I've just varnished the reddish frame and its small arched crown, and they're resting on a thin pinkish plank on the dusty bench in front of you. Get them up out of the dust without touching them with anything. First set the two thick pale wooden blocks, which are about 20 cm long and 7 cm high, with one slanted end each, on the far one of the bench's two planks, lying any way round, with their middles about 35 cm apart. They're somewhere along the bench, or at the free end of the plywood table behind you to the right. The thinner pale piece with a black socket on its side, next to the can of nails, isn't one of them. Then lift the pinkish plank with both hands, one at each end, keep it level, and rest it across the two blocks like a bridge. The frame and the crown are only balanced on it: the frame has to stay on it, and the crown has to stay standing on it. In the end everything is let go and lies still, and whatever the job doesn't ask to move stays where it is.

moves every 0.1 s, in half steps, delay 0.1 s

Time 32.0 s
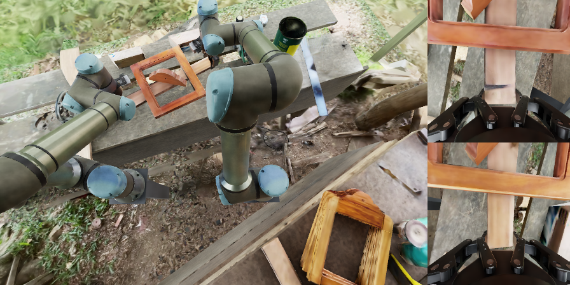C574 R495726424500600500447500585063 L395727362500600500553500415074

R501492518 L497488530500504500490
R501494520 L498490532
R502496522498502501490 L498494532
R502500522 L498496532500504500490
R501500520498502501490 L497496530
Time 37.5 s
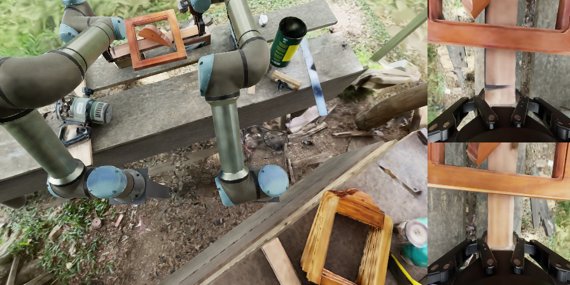C574 R481723470500600500466500594063 L370725430500600500534500406074

R496512501 L497508505
R497512503 L497508503
R497512503 L497508505
R497512503498502501490 L497508505
R498512501 L499508504
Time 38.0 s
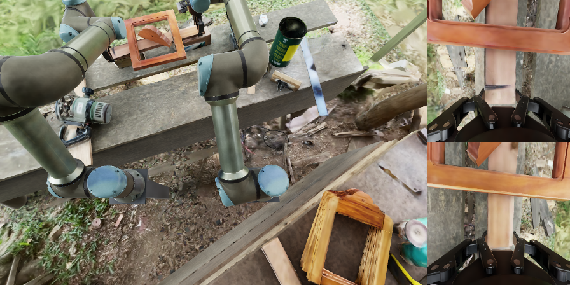C574 R480724470500600500466500594063 L370726431500600499534499406074

R498510501 L499506502502502499490
R498512501 L499506502
R498512501 L499506502
R498510501 L499504502
R500508500 L501506502
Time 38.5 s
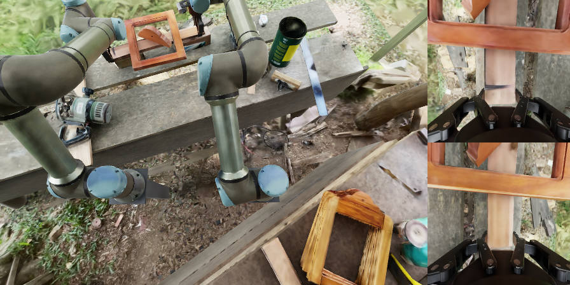C574 R480725471500600500467500594063 L369727432500600500533500406074

R500510500 L501506502
R500512500 L500508500
R500512500 L500508500
R499512498 L500508500
R499512498 L500508500
R499512498 L501508498
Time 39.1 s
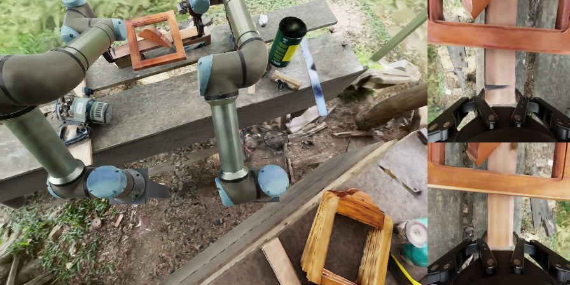C574 R480727471500600500467500594063 L369728432500600500533500406074

R500508500 L501506498
R499506498 L501506498
R500506500
R500504500
R500504500
hold
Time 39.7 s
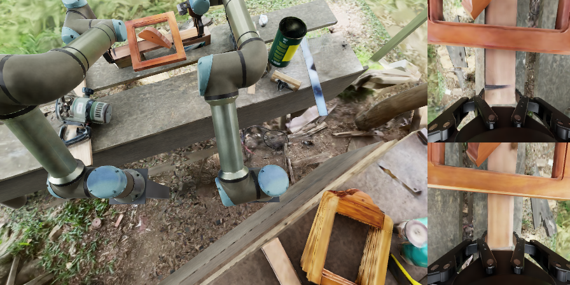C574 R480727471500600499467500594063 L369729432500600500533500406074

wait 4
R500502500 L500502500
R500502500500500500525 L500502500500500500514
R500502500500500500525 L500502500500500500513
R500502500500500500525 L500500500500500500513
R499502498500500500519 L500500500498500501509
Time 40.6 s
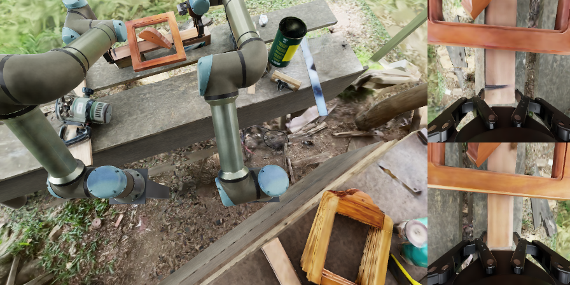C574 R480728471500600499467500594082 L369730432500600500533500406087

R499502498500500500506
hold
R500496500
R500496500
hold
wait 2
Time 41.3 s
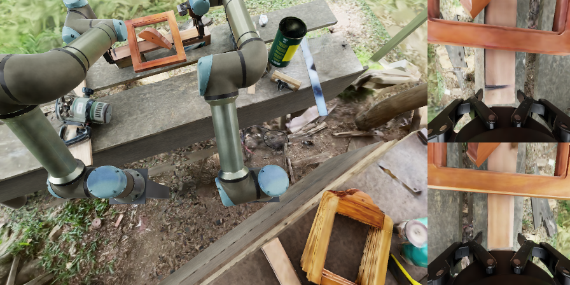C574 R480728471500600499467500594087 L369730432500600499533500406087

hold
R500488500 L500490500
R500476500 L500478500
R500466500 L500468500
R501466502 L500462500
R501466502 L500464500
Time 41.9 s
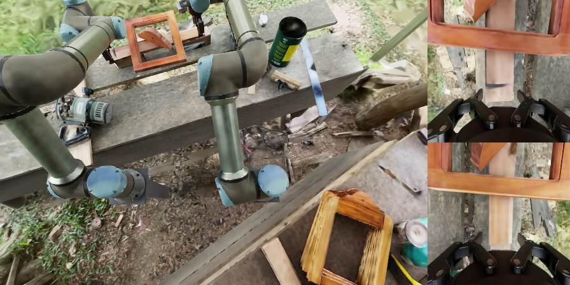C574 R480723470500600499467501594087 L369725432500600499533499406087

R501466502 L501464502
R500466500 L501464502
R500466500 L500464500
R500466500 L500464500
R501466502 L500464500
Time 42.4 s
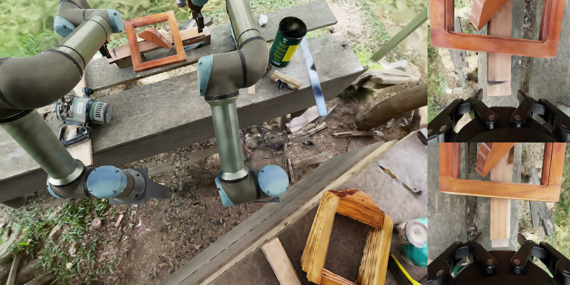C574 R480716470500600499467501594087 L369718432500600499533499406087

R501464502 L501462502
R501466502 L500464500
R500482500 L500478500
R500494500 L500490500
hold
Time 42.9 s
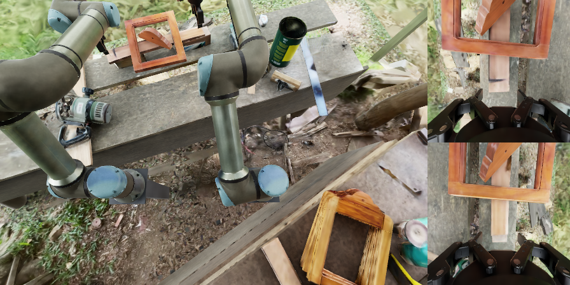C574 R480710471500600500467500594087 L369713432500600499533499406087

hold
hold
hold
hold
hold
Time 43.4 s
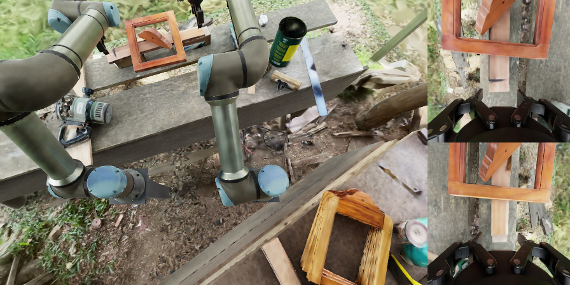C574 R480710471500600499467500594087 L369712432500600499533499406087

hold
hold
hold
hold
hold
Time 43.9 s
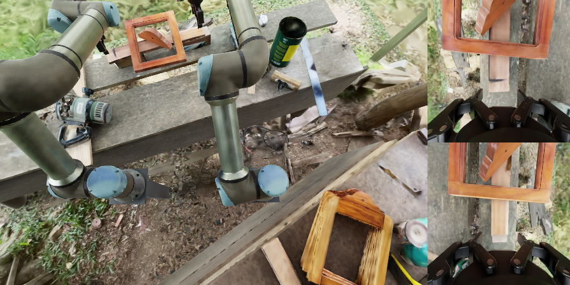C574 R480710471500600499467500594087 L369712432500600499533499406087

hold
hold
hold
hold
hold
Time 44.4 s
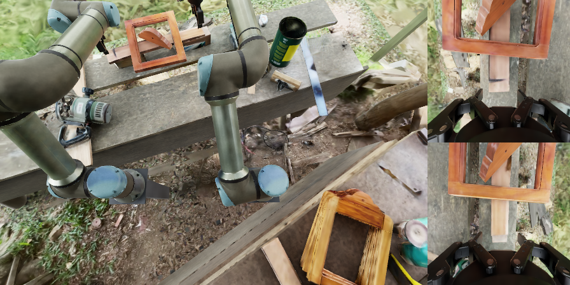C574 R480710471500600499467500594087 L369712432500600499533499406087

done
